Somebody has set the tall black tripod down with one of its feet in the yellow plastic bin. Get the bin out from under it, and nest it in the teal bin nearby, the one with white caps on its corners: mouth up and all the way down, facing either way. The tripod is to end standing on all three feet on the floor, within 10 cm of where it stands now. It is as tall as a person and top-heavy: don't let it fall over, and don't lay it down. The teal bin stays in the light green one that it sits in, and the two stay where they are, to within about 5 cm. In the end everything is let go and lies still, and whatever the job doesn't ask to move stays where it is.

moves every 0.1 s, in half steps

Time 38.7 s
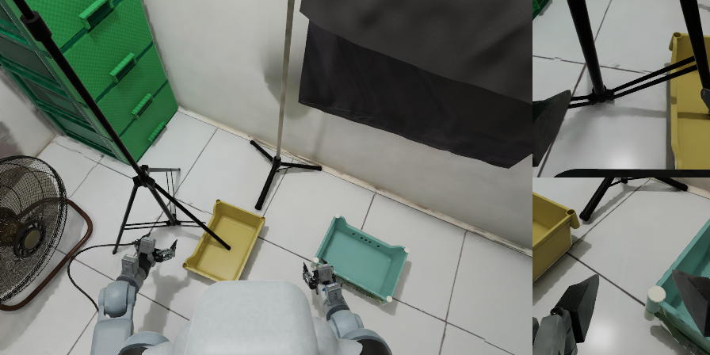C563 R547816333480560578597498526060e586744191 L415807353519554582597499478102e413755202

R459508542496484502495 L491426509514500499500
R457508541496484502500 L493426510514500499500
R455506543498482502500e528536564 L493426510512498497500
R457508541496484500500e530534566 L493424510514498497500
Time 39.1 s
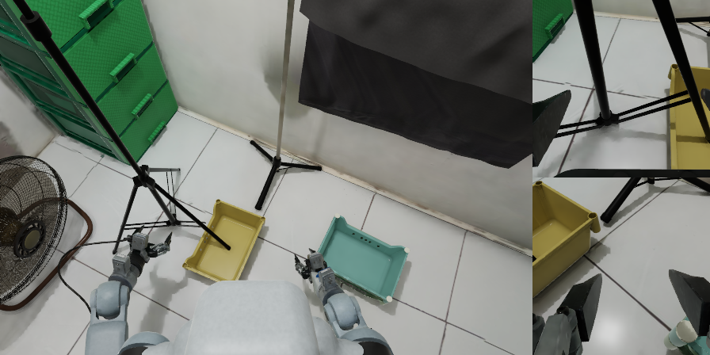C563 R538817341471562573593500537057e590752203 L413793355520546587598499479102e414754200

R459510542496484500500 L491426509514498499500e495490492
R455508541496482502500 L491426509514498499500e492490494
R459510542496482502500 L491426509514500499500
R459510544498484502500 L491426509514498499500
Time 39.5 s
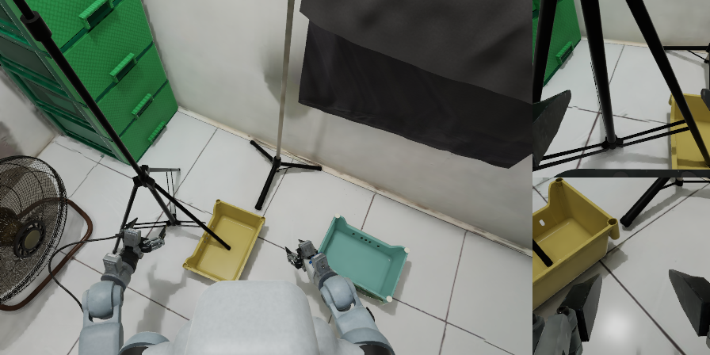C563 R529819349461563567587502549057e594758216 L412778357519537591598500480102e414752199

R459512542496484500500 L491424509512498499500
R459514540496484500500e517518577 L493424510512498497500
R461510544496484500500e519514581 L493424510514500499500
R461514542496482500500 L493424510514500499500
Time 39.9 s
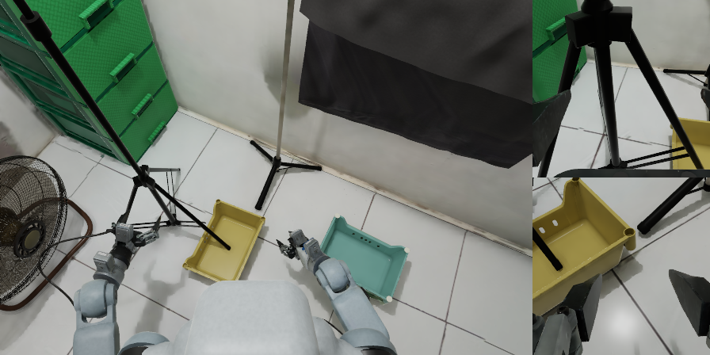C563 R521821357453565560581504559057e596762231 L410764358519529594598500481102e414753199

R459512542496484502500 L491424509514498499500
R461516540496484500500 L491424509514498497500
R459514542496484500500 L493424510514498497500
R461514542496484500500e505502584 L491426509514498499500e489500509
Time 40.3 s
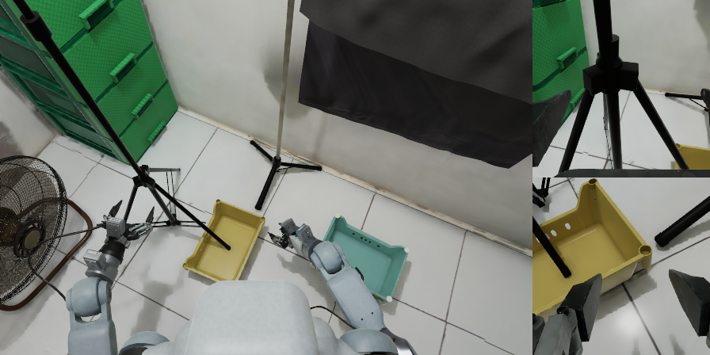C563 R512823365446566552573507568057e596764246 L408749360518519597598500482102e414755201

R461516542496484500500e505498584 L491426509514498499500e485498509
R463518542496484500500 L491426509514498499500
R461516542496484502500 L493424510514498499500
R461516542496484500500 L491424509514498499500
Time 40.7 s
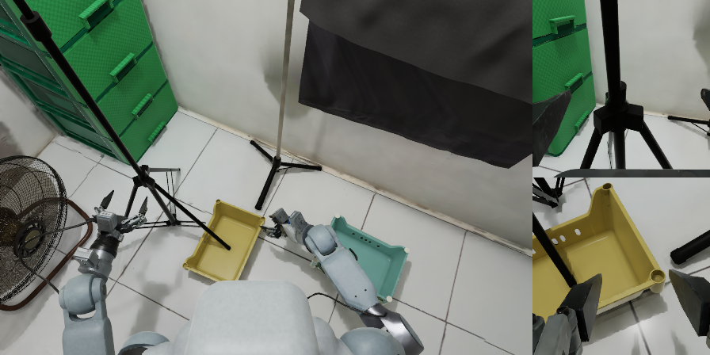C563 R504826373439567543564510576057e594764263 L407734362517509598599500483102e413755204

R463518542496484500500 L491424509514498499500
R461516542496484500500 L491426509512498499500e481500519
R465520542496484500500e481484583 L491424509514500499500e475498520
R463518544496484500500e477480585 L492424507514500499500
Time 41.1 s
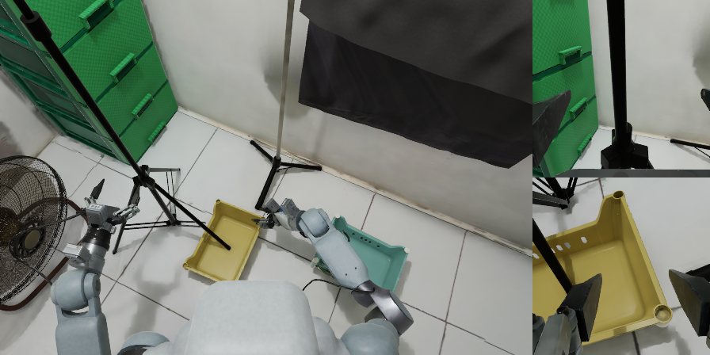C563 R495829381434567533555512583057e589762278 L405719364516500599599500484102e409756208

R467520542496486498500 L492426507514498499500
R465520540496486500500 L491426509514498499500
R466522538496484500500 L493428510512498499500e474496524
R474520536496488498500 L494436508510498499500e471492518
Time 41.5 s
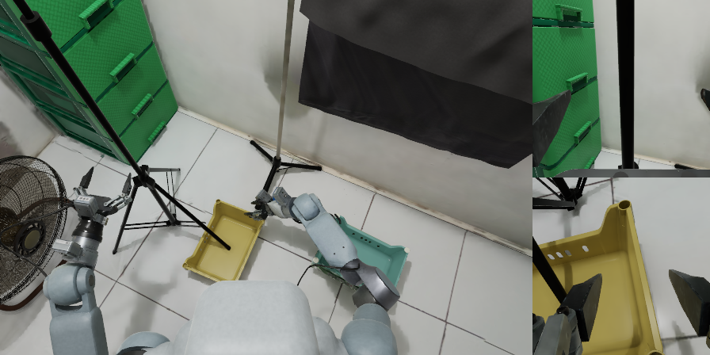C563 R487832388430568524545515588057e581759292 L403705366514491599599500485102e406757214

R484516529496492498500 L498454504508500501500
R487514521496494500500 L496462504508500499500
R489512519498494500500 L496466504506498498500
R489510515498494498500 L494470504506498500500e480488503
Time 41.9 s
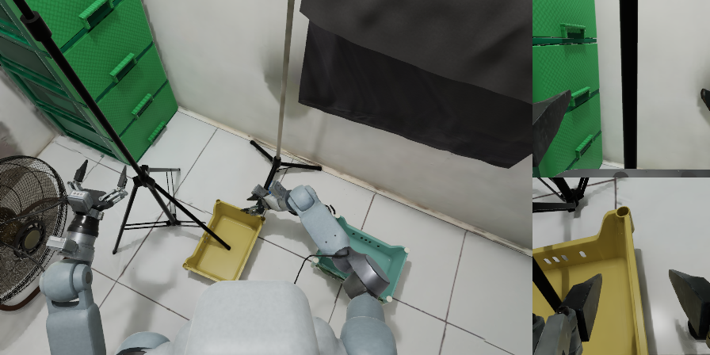C563 R483834392429568519540516590057e575756300 L403698367514486598599499486102e404757217

R493508514e486480529 L498476502e478484497
R493506512500496500500e490482525 L498484502502500500500
R495508510 L496486502
R496508508498498500500 L498484502504500498500
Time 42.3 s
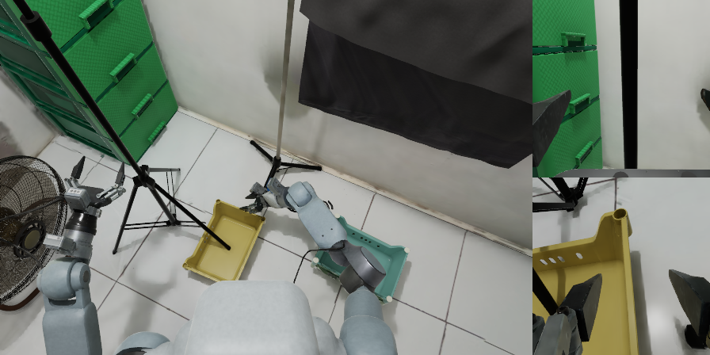C563 R481835394429568517538517591057e573753305 L402694367514484598599500486102e401755217

R492504507498496500500 L496484502e486490497
R493504510 L498488502e484486495
R499504508 L498496502
R502504502
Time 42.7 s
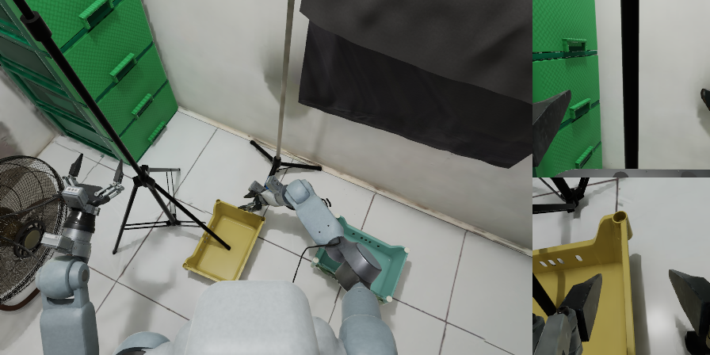C563 R480835395428568516537517591057e570752307 L402692367514483598599499486102e399754218

hold
hold
hold
R490518493500498500486 L502494528500498500466
R479536487500498500486 L506490557500498500466
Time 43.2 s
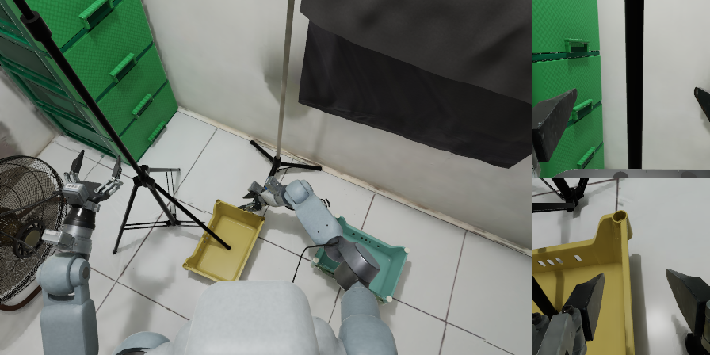C563 R479837395428568516536517592049e568752307 L402691371513483598599499487084e397753221

R479548485498500498490 L514488567502502500475
R489546489 L510492561500502500492
R495540492 L507494551e465482544
R498530494 L506494534e472482528
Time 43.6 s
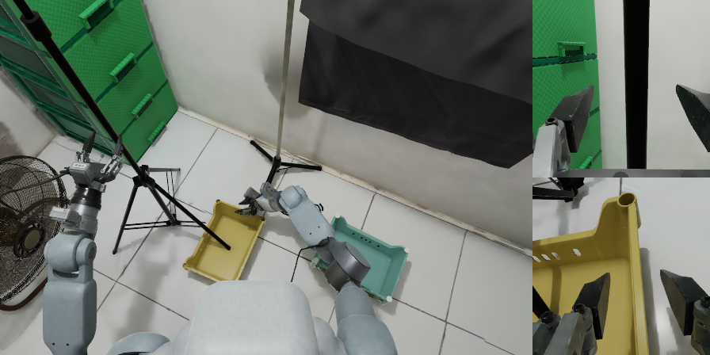C563 R476845393429568515536517592043e562753308 L404689382513483598599500486068e390751231

R498524496 L506496528
R498520500 L504496526
R500518500e487490513 L505496522
R502514500e491490511 L505498518
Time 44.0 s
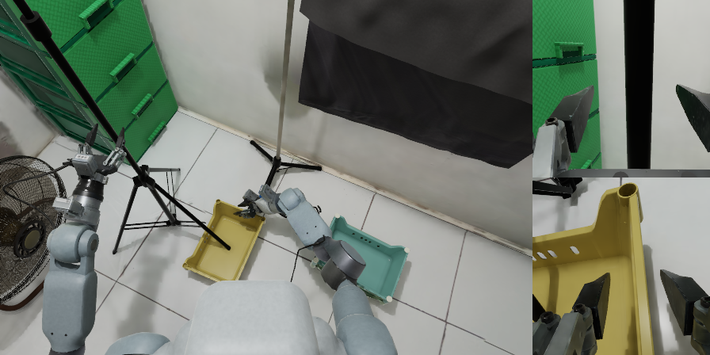C563 R475848392428568515536517592043e559752309 L404688387513483598599500486068e387749236

R504516498 L505498516
R500514500 L503498514
R498512500 L503496514
R500510500 L503496516
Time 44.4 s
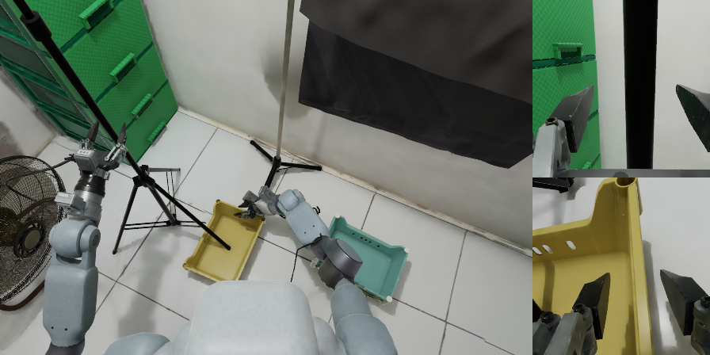C563 R474851392429569515536517592043e557752309 L405688389513483598599500486068e386748239

R502508500 L503498510e490490505
Le492492498
hold
hold
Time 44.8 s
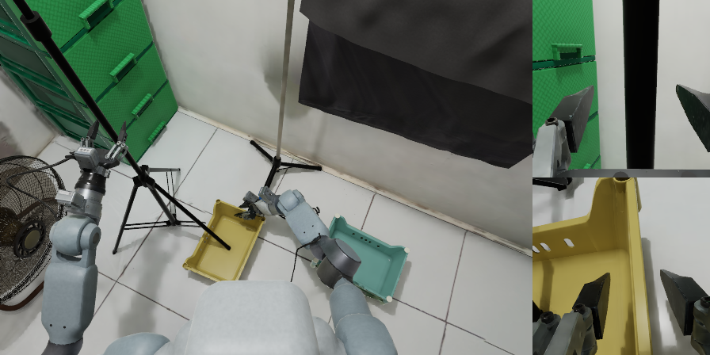C563 R475851392429569515536517592043e556751310 L405688390513483598599500486068e385747239

hold
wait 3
L500500500500500500460
L500500500500500500460
L500500500500500500460
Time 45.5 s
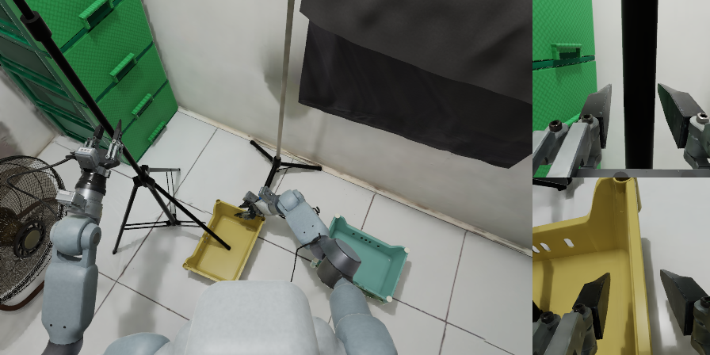C563 R475851392429569515536517592043e556751310 L405688390514483598599499486033e385747239

L500500500500500500461
L500500500500500500473
L498500500500500500479
L498500500500500500479
L498500500500500500479
L498478500
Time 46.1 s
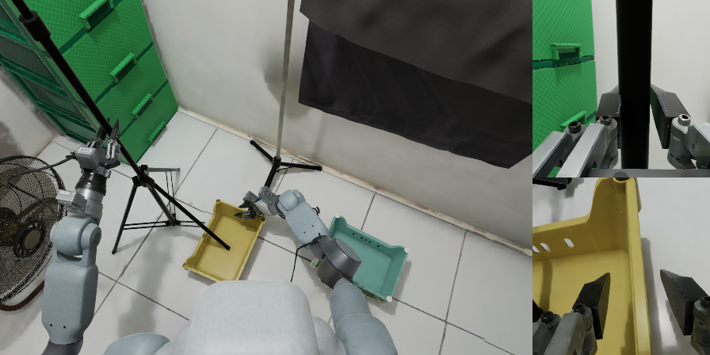C563 R475851392429569515536517592043e556751310 L405688390514483598599499486022e384747240

L498458500
L498412498
L500368494508498502490
L503338490512500503490e441422550
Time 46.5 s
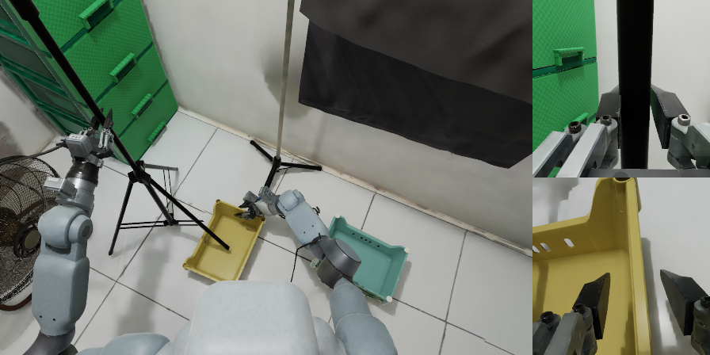C563 R475851392429569515536517592043e556751310 L404676392513487598599498487022e379741247

L507338488512500503490e435402540
L507362490508500502490
L501386492508500502490
L501428492508500501490e474444504
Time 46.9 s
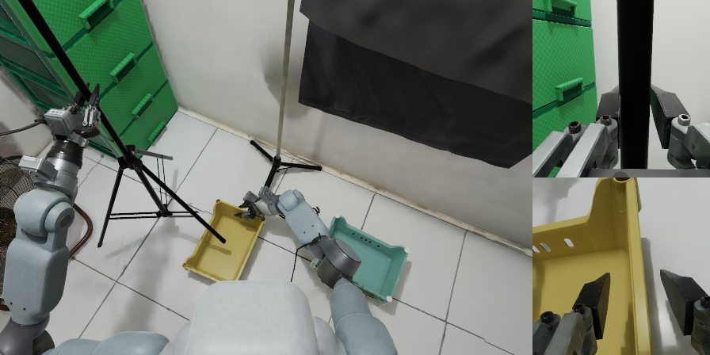C563 R475851392429569515536517592043e556751310 L405655391514485598599499486022e370726253

L499458492508498501490e485466491
L500476494
L501478492
L501476492
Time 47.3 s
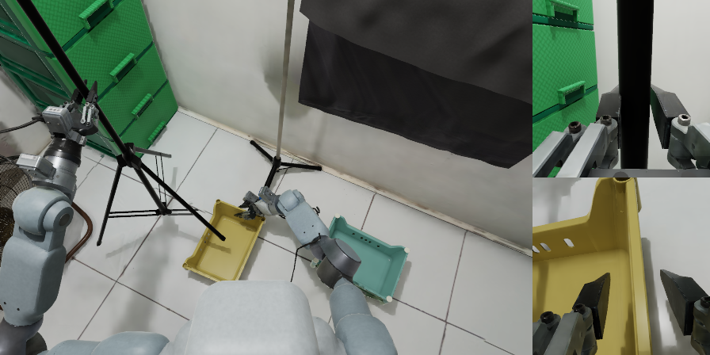C563 R475851392429569515536517592043e556751310 L405654391513485598599499487022e368722252

L501474492
L501476492
L502480494
L502490496
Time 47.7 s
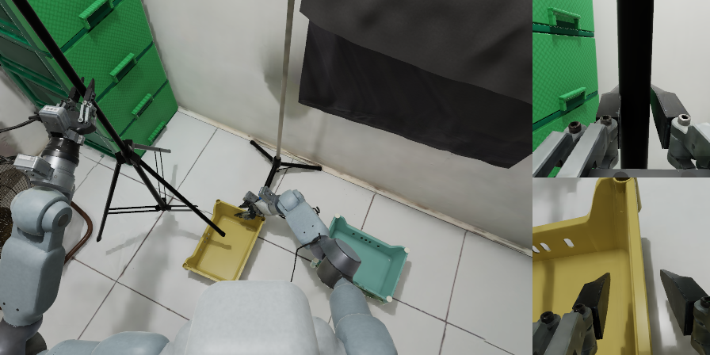C563 R475851392429569515536517592043e556751310 L405651391513483598599500487022e368722252

hold
hold
hold
R500500500500498500460
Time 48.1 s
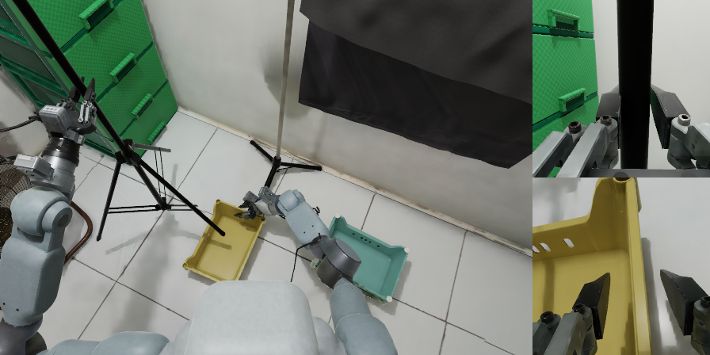C563 R475851392429569515536517592037e556751310 L405651390513482598599500487022e368722252

R500500500500498500460
R500500500500500500470
R500500498500500500489
hold
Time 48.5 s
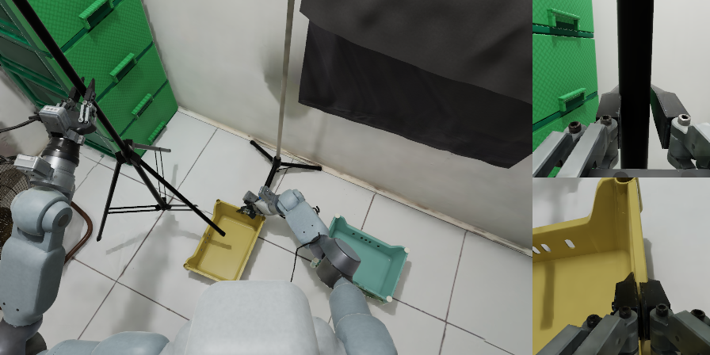C563 R475851392429569515536517592003e557751310 L405651390513482598599500487022e368722252

hold
hold
R522494497
R544488495
R560488496
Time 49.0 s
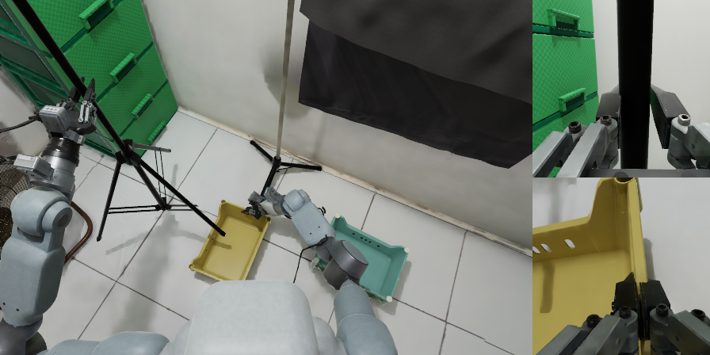C563 R482851391429569515536517592003e563752308 L405651390513482598599500487022e368722252

R561488494
R563488492
R534488498
R534488498
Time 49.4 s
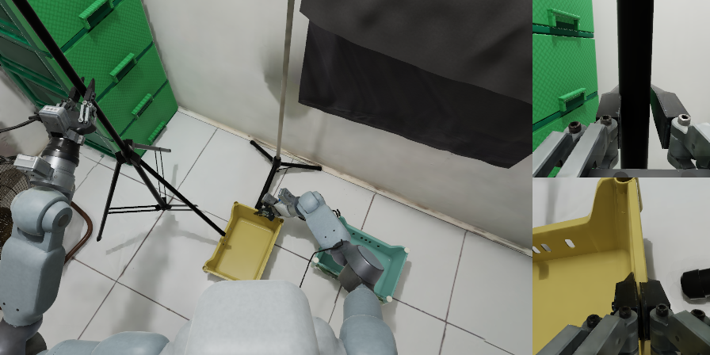C563 R493851390429569514536517592003e573753305 L405651390513482598599500487022e368722252

R546486495
R572490497
R542492499
R530478498
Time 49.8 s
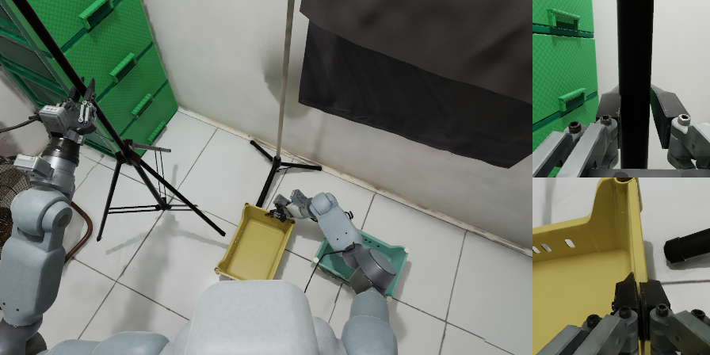C563 R505850388430570514536517592003e581752302 L405651390513482598599500487022e368722252

R540468497502500506498
R566468498
R538480498
R534452496504502506498
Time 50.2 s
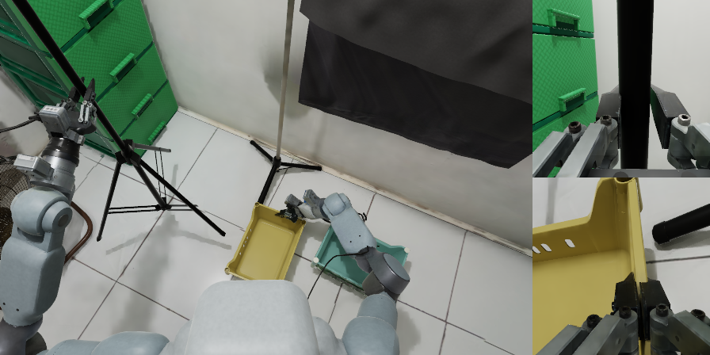C563 R515846387428568515536518592003e590751298 L405651390513482598599500487022e368722252

R549424493505506510498
R573408493505516508498
R559404486505524508498
R542396475507528510498
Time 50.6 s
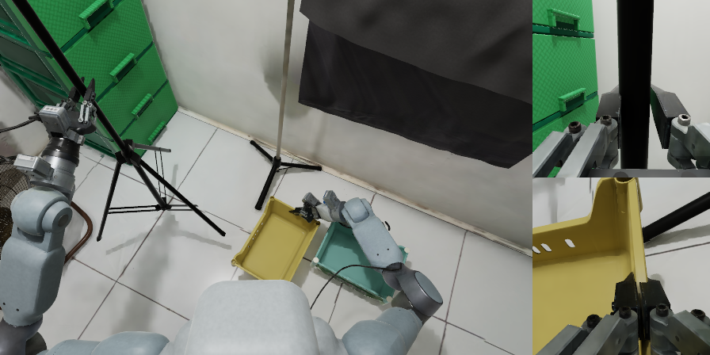C563 R531830385429564528549517585003e608747283 L405651390513482598599500487022e368722252

R542394469507532510498
R546398463507532510498
R549402461507530508498
R559416458508530506498
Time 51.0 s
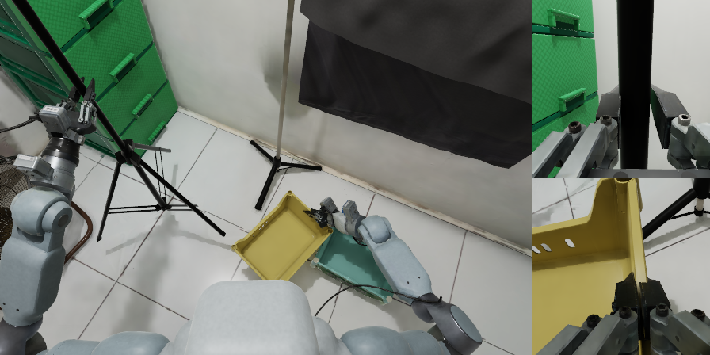C563 R544812378435559548568517571003e623740262 L405651390513482598599500487022e368722252

R567424456508530506498
R563446460506526504498
R554462465504522502498
R552472467502520502498
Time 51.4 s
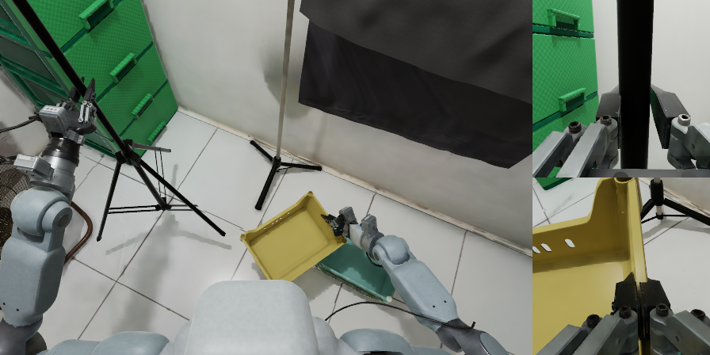C563 R558804371445557561580517557003e631728246 L405651390513482598599500487022e368722252

R529480480502512500498
R531486482500512500498e508476466
R546486477502518502498e511466459
R564488472502522500498
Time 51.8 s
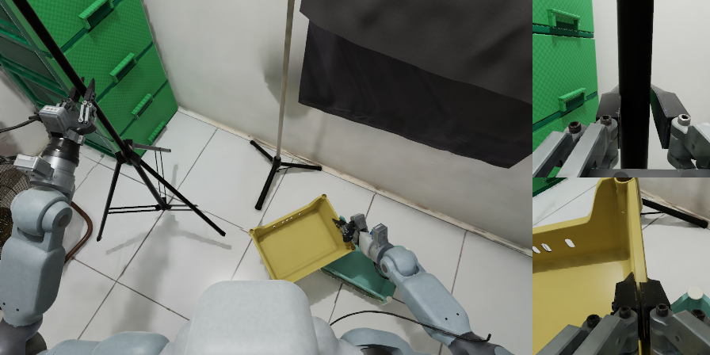C563 R569802366453557568587517546003e634721239 L405651390513482598599500487022e368722252

R535492480500514500498
R531492478502514500498
R546490473502520502498
R560498466500522500498
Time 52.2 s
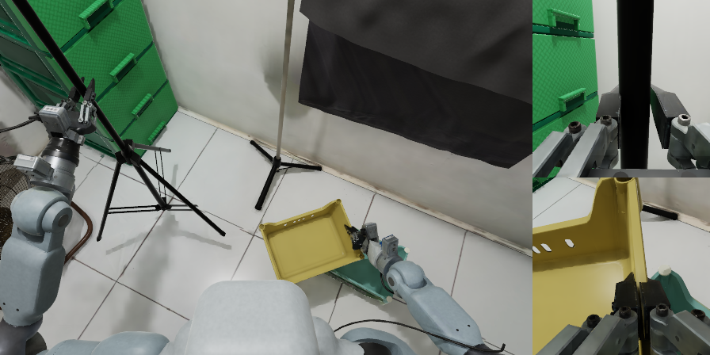C563 R579802361463557573592517534003e636713233 L405651390513482598599500487022e368722252

R533496480502512500498
R531494480502514502498e494490466
R546490473502520502498
R560494466502524500498
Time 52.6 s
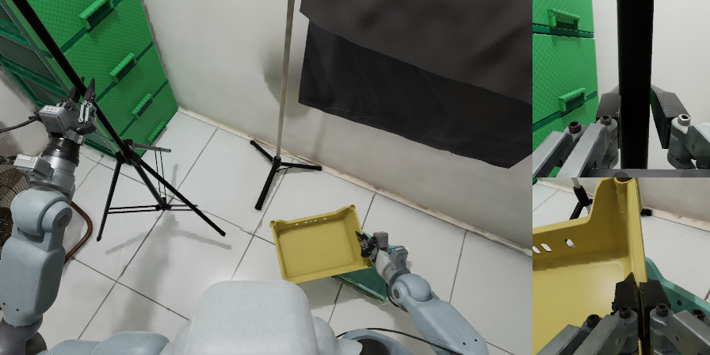C563 R589803355472557577596517522003e635709225 L405651390513482598599500487022e368722252

R533494480502514500498
R531492480502516502498
R546490473502522502498
R556494465502526500498
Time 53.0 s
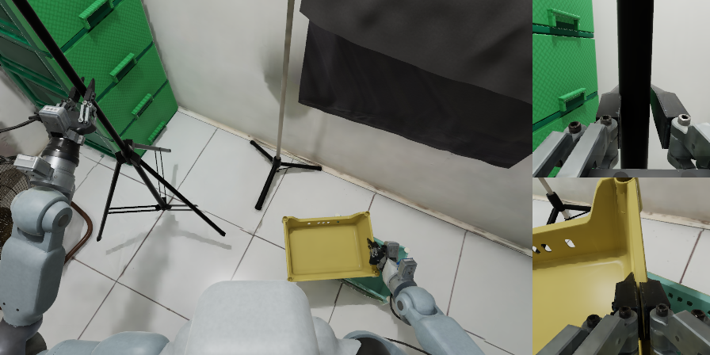C563 R599803348484557580598517508003e631709216 L405651390513482598599500487022e368722252

R554494465502526500498
R552492465502526500498
R548492469502524500498e467508446
R548490467502524502498e463510446
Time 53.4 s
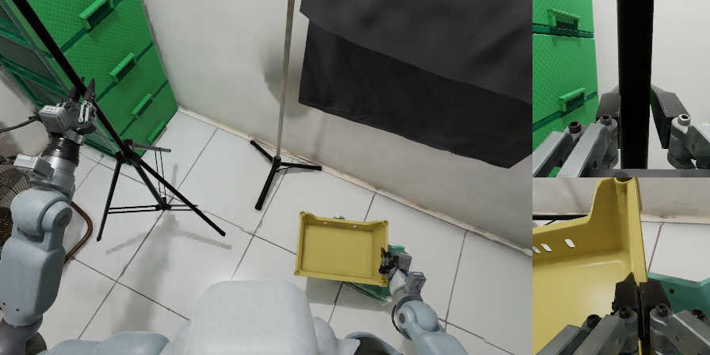C563 R610804340499557582598517490003e626709205 L405651390513482598599500487022e368722252

R552490465502526502498
R546492471502524500498
R540492472504524500498
R538492472504524500498
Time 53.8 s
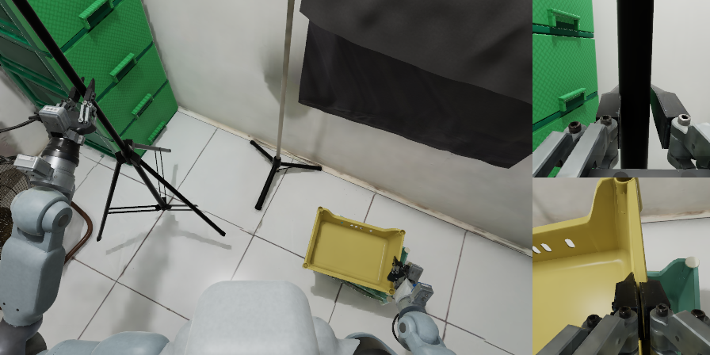C563 R620804333514557581595517472003e620710197 L405651390513482598599500487022e368722252

R536494474502520500498
R523490485502514500498
R521490491502510500498
R518490495502508500498
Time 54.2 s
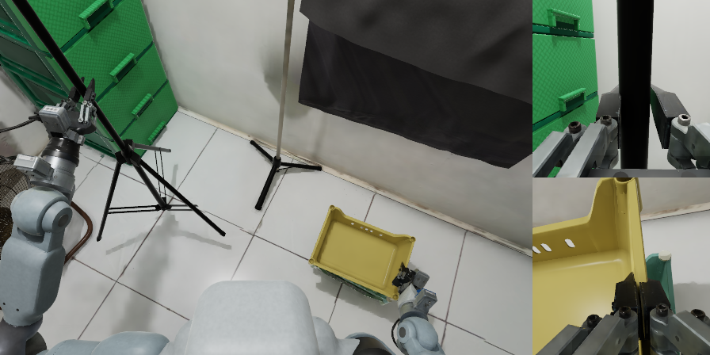C563 R626804328522557579591516463003e616711193 L405651390513482598599500487022e368722252

R518490495502508500498
R514492497504508500498
R512492499504506500498
R512494499502504500498
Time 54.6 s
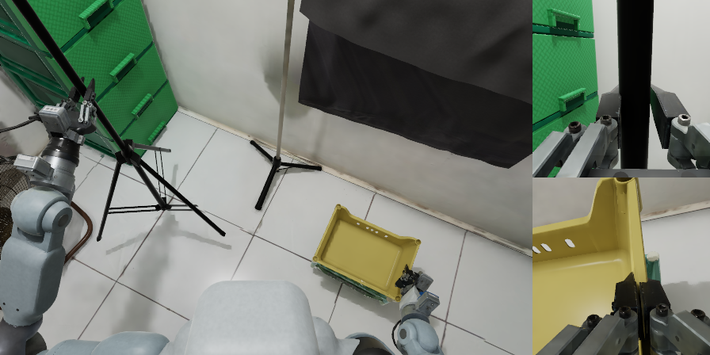C563 R629804327525557578590517459003e615711192 L405651390513482598599500487022e368722252

R514492499502506500498
R514492497502506500498
R508492501
R502492504
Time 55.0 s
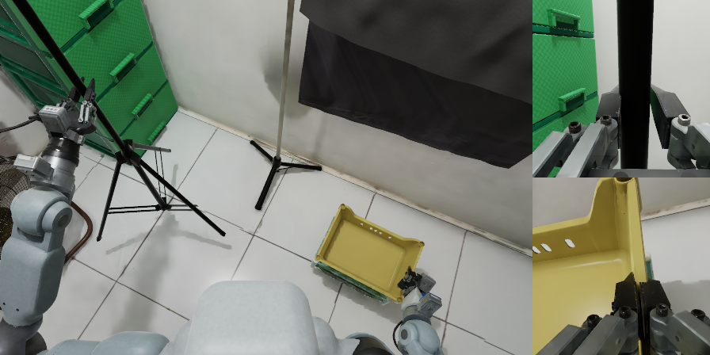C563 R631804325527557577588517456003e614711191 L405651390513482598599500487022e368722252

R500492506
R500492506
R500492506
R500492506
R500492504
R500496504
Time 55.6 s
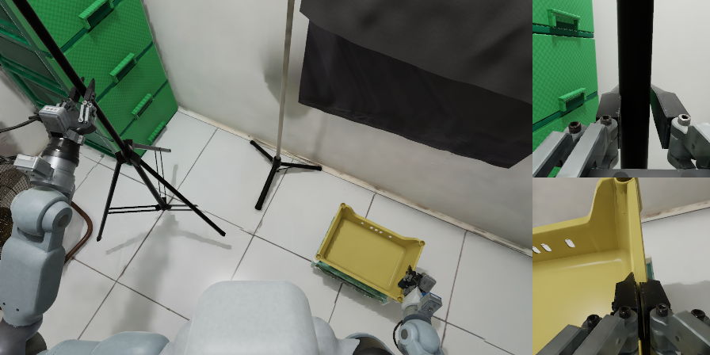C563 R631804326527557578588517456003e614711191 L405651390513482598599500487022e369723252

hold
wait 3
R502518504494500502498 L500530500
R505538510490500505498 L500560500
R507532508492500503498 L502552502e502508466
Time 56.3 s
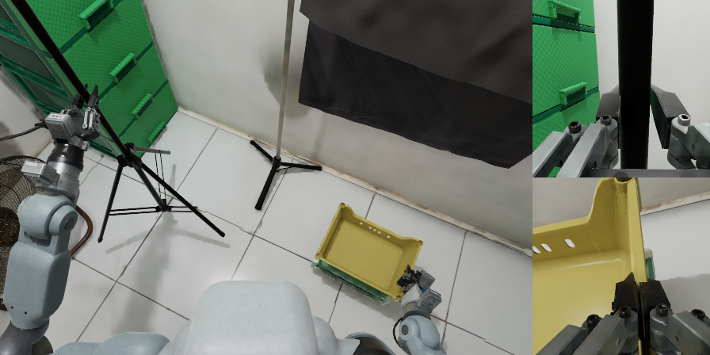C563 R631807327526560576588518456003e616713194 L405658391513483598599500487022e371727250

R508534504494500502498 L504552500e500500462
R506548504492500503498 L500558498
R506556504490500505498 L502576500
R506536504492500503498 L504550498
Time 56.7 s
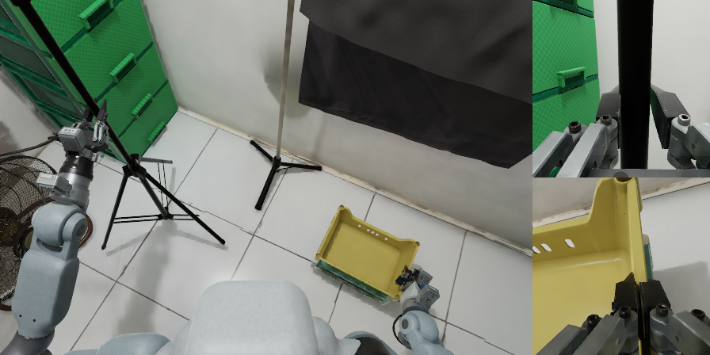C563 R632816328524565572587518455003e618717198 L405670391513483598599500487022e372731243

R504534502494500502498 L504544498
R504540502494500502498 L502544498
R504542500494500502498 L502552498
R504532500 L504544498
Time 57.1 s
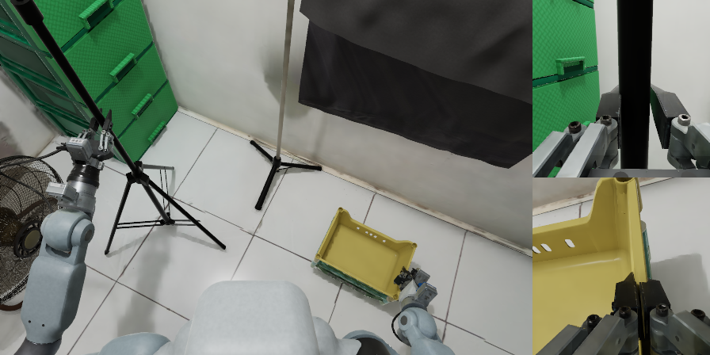C563 R633823329523567570587517454003e619720202 L404679390513482598599500487022e375735239

R502524500496500502498 L504532500
R502520500 L506526500
R502514500e494514502 L504522500
R500514498e492514498 L504522500
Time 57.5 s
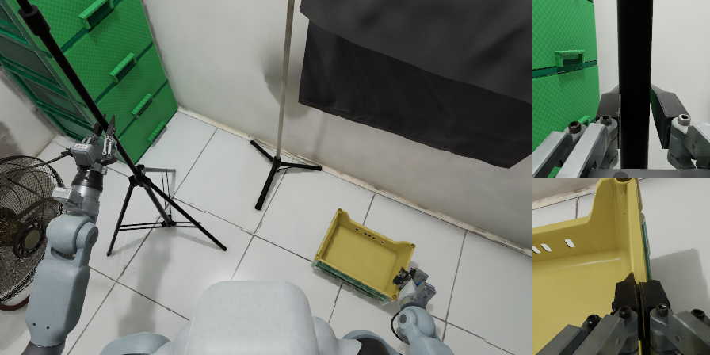C563 R633826329523569569587517454003e619722203 L404684390513482598599500487022e377737237

R500514498 L504520500
R500512500 L504516500
R500512498 L504518502
R500512498 L504522502
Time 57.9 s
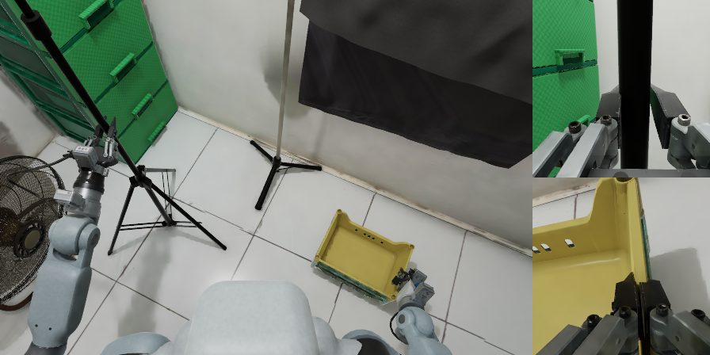C563 R633828329523569569587517454003e619724203 L404685390512481597599500487022e377737236

R500508498 L504522502
L506520502
L506520504
L506520504
L506520502
L506520502
L506520504
L506518502
L506518502
L506516502
L506516502
L506516502
L506516502
L506516502
L504516502
L506516502
L506516502
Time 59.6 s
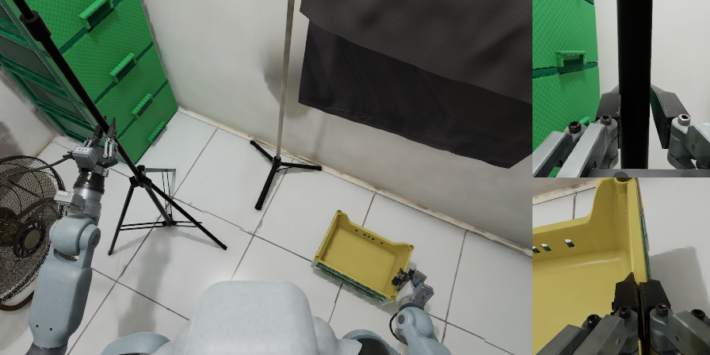C563 R633829329523569569587517454003e618724203 L404685390512480597599500487022e378738236

R500500500500500500540 L504516502496502500540
R500500500500500500540 L506516502496502500540
R502502498500500500540 L502512502496500500540
R502502498500500500536 L496498500500500498535
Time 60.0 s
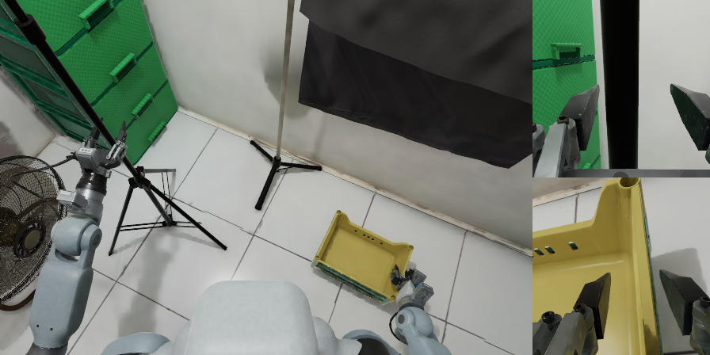C563 R632829330523568569587518454048e618724203 L405688390514483598599500486064e378738235

R502502496500500500524 L498496500500500500522
R502502496500500500513 L496496500500500500512
R502502496 L496498500
hold
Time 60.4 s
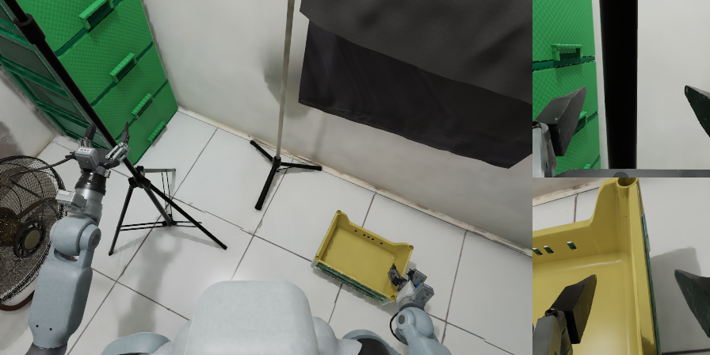C563 R633829329523568569587518454066e618724203 L405687390514482598599500486081e378738235

hold
hold
R502478494506502496500 L497504478
R503454488510502493500 L493508453
R499446484512502493500 L494510443
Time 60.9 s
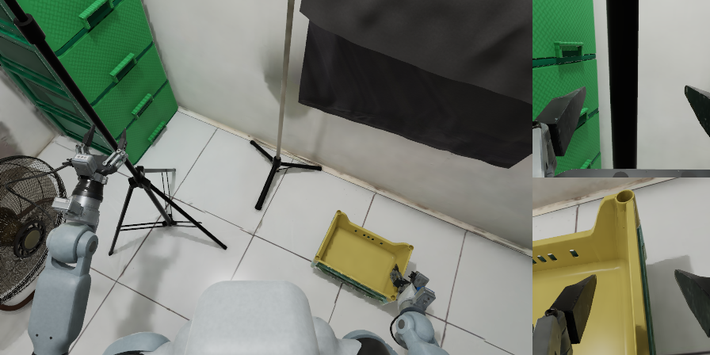C563 R634823328526564572587517454066e617722200 L404689385514483598599499486081e380740230

R499448488512502495500 L495506448
R497458488510502497500 L497504456
R497466492508500497500 L498504466
R496482496 L501502480
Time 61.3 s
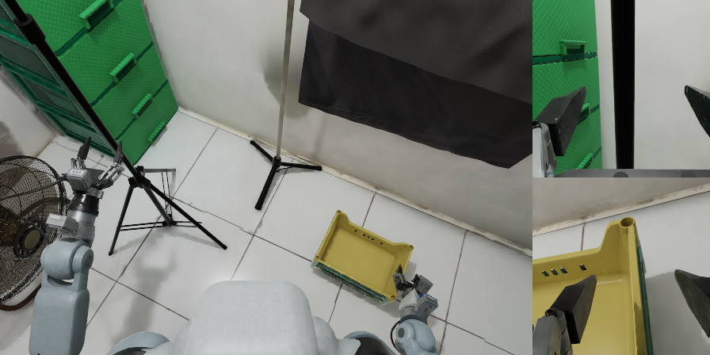C563 R634816325529558576587517454066e614718194 L403690377513483598599499486081e385742221

R498484498504500498500 L501502484
R498482498 L501502482
R498484496504502498500 L499502482
R498482498 L501500484
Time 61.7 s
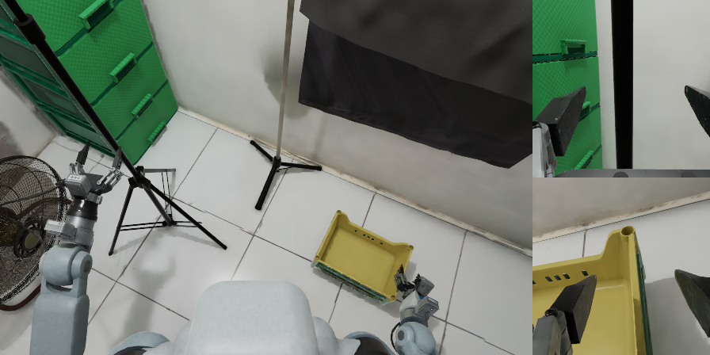C563 R634812325530556577587517454066e613717193 L402691374513483598599499486081e387743218

R498484496504500500500 L501500484
R498484498504500498500 L501502484
R498488496 L499502486
R496492500 L501500492
